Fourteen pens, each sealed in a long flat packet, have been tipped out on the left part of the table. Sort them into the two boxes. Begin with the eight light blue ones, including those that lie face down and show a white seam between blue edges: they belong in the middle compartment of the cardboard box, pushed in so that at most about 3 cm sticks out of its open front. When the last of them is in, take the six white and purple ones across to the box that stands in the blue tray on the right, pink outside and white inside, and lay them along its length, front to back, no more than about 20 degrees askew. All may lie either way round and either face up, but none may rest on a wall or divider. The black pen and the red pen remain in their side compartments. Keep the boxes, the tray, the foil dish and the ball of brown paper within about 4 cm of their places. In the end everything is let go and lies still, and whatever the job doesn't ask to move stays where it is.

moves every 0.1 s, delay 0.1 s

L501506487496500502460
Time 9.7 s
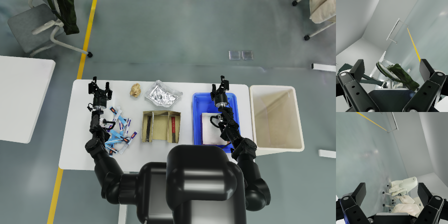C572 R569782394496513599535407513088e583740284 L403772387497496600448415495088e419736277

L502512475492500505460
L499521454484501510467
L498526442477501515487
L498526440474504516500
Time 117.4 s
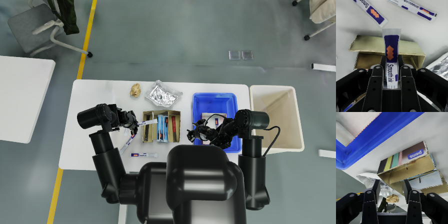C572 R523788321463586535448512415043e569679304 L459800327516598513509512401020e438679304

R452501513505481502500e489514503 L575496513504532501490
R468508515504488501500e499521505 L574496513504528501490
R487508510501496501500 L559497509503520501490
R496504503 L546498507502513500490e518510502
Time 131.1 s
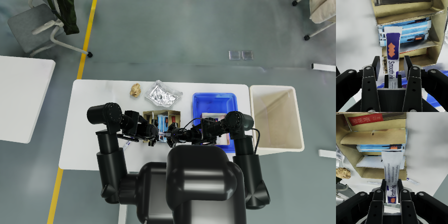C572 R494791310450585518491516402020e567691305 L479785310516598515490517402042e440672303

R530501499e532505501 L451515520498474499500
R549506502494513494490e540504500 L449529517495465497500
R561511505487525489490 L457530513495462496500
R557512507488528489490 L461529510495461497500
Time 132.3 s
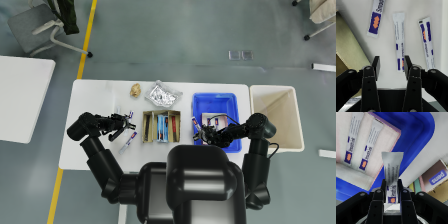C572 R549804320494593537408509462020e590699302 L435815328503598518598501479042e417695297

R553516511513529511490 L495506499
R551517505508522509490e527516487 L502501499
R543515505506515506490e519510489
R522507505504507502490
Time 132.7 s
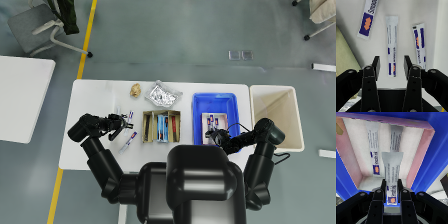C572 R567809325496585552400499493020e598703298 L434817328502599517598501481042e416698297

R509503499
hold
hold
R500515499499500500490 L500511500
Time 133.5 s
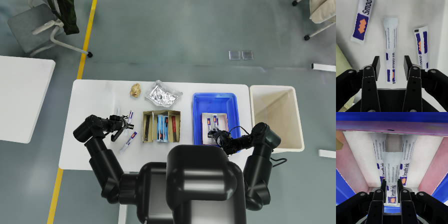C572 R570824326497585552400499496020e597714296 L433828329502598518598501481042e420707297

R498518496 L503522496
R498508498499500500514 L502513499
R498503499499500500513 L501509499
R498501500500500501510 L501505499500500499460
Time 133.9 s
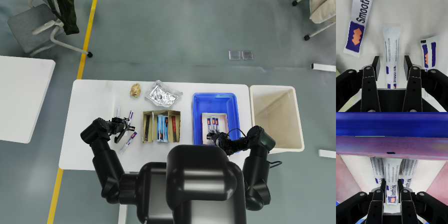C572 R569828325498586551400500496030e595719294 L434835328502599517598501481042e423714297

L501502499500500499460
L500500499500500500472
L500500500500500500481
L500500500500500500481
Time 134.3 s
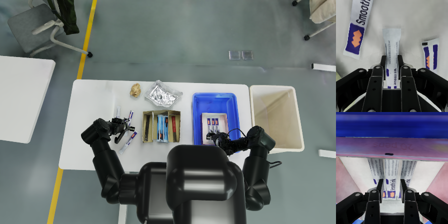C572 R569829325497586551400499496032e595719294 L434835328503599517598501481020e422714297

L500500500500500500481
R500491500 L500489500
R500482500 L500478500
R501466501 L498457503
R501454502 L497441503
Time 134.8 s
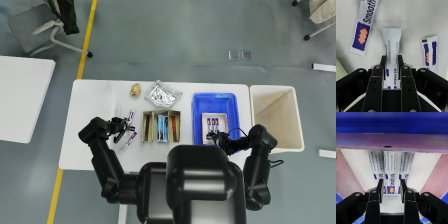C572 R569822324497586551400499496032e597713295 L435827326503599516598500480020e420707297

R501456504 L496443506
R501462504 L496452507
R501479501 L497474504
R501493501 L498490504
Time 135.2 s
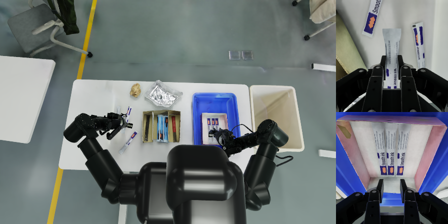C572 R569807325497586551400498496032e600703297 L434809328503599517598500481020e415693295

L498499500
hold
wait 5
R487494499498493498512 L513496498500505500490
R474488498496486497512 L527492496501510501490
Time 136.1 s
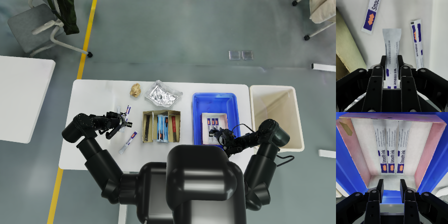C572 R568807324497587550400500493036e599699298 L435808327503599517598501479020e416690296

R460481499496475496508 L547487495502523502490
R457478499496469496500e466466514 L559485494503532502490
R457478500497466497500e465464512 L561486494503536502490
R460479501498465496500 L557489493503537503490
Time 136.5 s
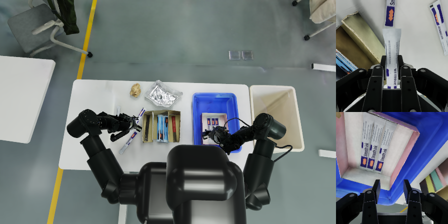C572 R552800322483590539411503454043e590690301 L454803324506598518582505443020e423687300

R464481500499466497500 L555491493504536503490
R465482501500466499500 L555492492504536503490
R467483500502466500500 L560493492505536503490
R467483500503467501500 L565493491505536503490
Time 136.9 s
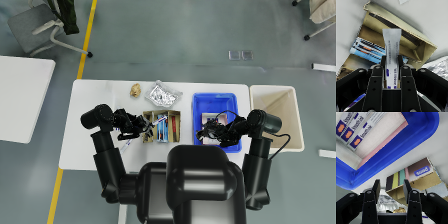C572 R538793321468591526445504417043e582680303 L475800322511597520543513411020e436685306

R465484499504467503500 L555495491503527503490
R464485501505467504500 L543496493502517502490e527505505
R459491500507468505500 L523498497502508500490e510506502
R454496502508468506500 L508501498
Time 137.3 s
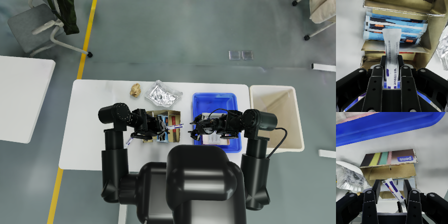C572 R524787320454588513490509401043e575678303 L491798319514597520517518403020e448685308

R457504500506475505500 L501501499
R464510501505482504500e490524505
R479508498502490502500e500518504
R494503499
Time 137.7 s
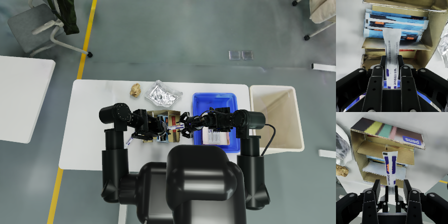C572 R510790320446584505517516403043e570682304 L491798319514597520517518403020e448686308

hold
hold
hold
R493509501
R487519502
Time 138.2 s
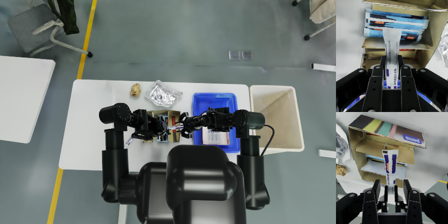C572 R509791321446584505517517403043e569686305 L492798319514597520517518403020e448686308

R485522499
R486520498e500527502
R491512498500500500460e508520501
R498505499499501501460
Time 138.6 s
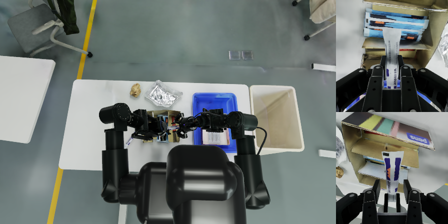C572 R504798321446584505518517403031e568693305 L492798319514597520517518403020e448686308

R501501501500501501470
R500500500500500500480
R500500500500500500480
R500500500500500500481
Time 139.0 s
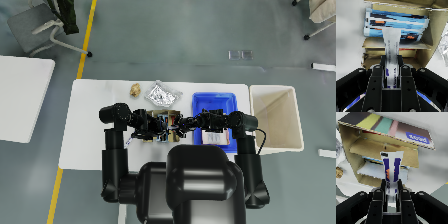C572 R504798321446584505517517403020e569694306 L492798319515597520517518403020e448686308

L500500500500500501523
L500500500500500501523
L500500500500500500519
L500500501500500500505
hold
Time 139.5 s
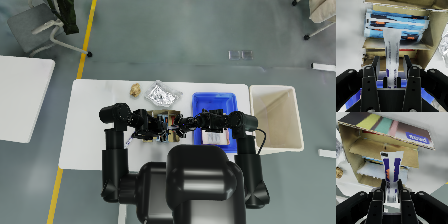C572 R504798321446584505517517403020e569694306 L492798319514597520517518403042e448685308

hold
hold
L496485497
L491471494
R514501502 L467482489499493498500
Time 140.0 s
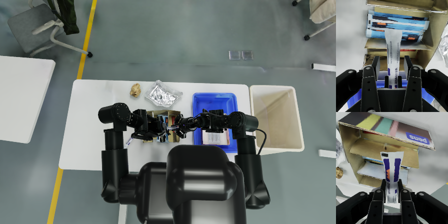C572 R504798321446584505517517403021e571694305 L490793317514597519516517403042e444683307

R527501504499501500490e525501499 L444500483498486497500
R545503507495514496490e536499497 L432517478495477498500
R554505507492526494490 L434524478494471496500
R551507504492530494490 L433529476493468496500
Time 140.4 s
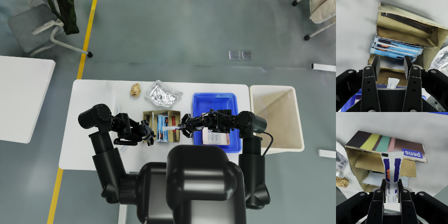C572 R519799323451587509500510401021e580694305 L467797310513597519543512411042e428682301

R545508502492531494490 L432530475493467497500
R539507500493531495490 L434533477494469497500
R537507501495531496490 L436537477495471498500e464525472
R536507499496531498490 L448533480496480499500e475523478
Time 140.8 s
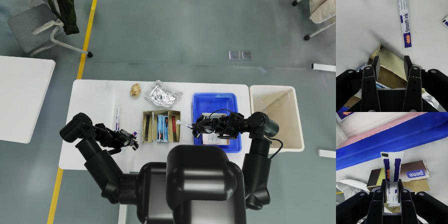C572 R536802325465591521456503410021e590694302 L442810302510598516577503436042e412690293

R535508499496531498490 L461527482496487499500
R535508499498531499490 L480515491498494500500
R535508499499531500490 L492505495
R537509498500532501490
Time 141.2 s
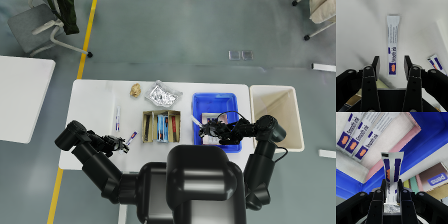C572 R550805325478592531421502439020e598698299 L433817298509599514584500445042e407695289

R538508499501532501490
R542510497502531502490
R545510499503531503490
R542510497503524503490
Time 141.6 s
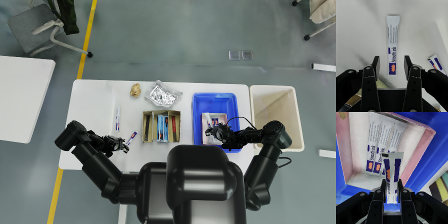C572 R566808326492591542402500481020e605702294 L433817298509599514584500445042e407695288

R536508499503517502490e509501493
R521505499501509501490e501498499
R506500502
R499499502
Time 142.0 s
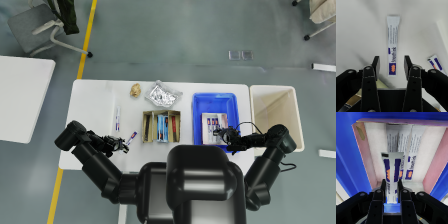C572 R575811326497590544400499496020e608704291 L432817298509599514584500445042e407696288

hold
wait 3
R500515501 L500512500
R500530501 L500523500
R499539497 L502533499
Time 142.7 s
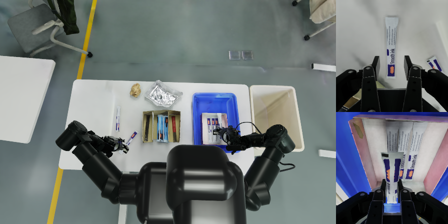C572 R576816327497589545400499496020e607707291 L432821298508599515584501446042e408700289

R498540496 L503539498
R498528496 L503531497
R499518497e488512502 L504521496
R499508499500499500514e491504504 L504513499
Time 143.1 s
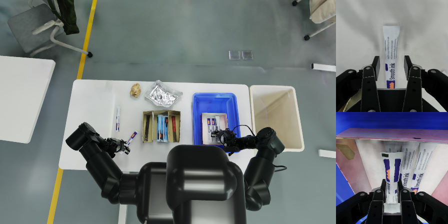C572 R576827326497589545400498497020e603716292 L432833298508599514584501445042e412709291

R498502500500499499513 L503509500
R498500501500500500510 L503504501500500500460
L502502501500500500460
L502501501500500499471
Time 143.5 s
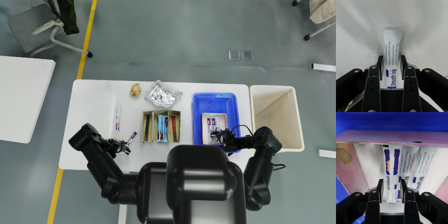C572 R575828327497589545400499496032e601717292 L432835298508599514584501445020e413712291

L502500501500500499481
L502500501500500500481
L502500501500500500481
L502500501
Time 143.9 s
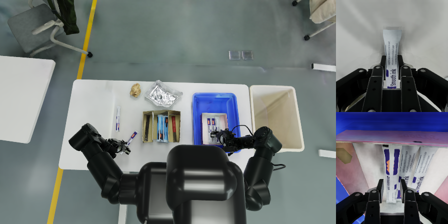C572 R575828326497589545400499496032e601716293 L432835298508599514584501445020e412711291

L502500501
L502500501
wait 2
R500491500 L501489500
R500483500 L501479500
R502466502 L498458502
R503454502 L497442503
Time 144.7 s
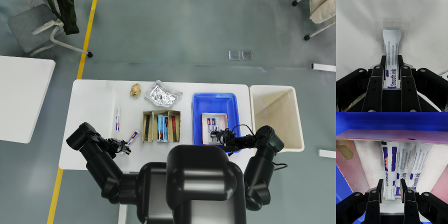C572 R574822325497590544400499496032e603711293 L433827296509599512583499445020e410704290

R502455505 L497443507
R502463505e503465504 L497453509
R502480503e498479504 L497474506
R500491504 L497491505
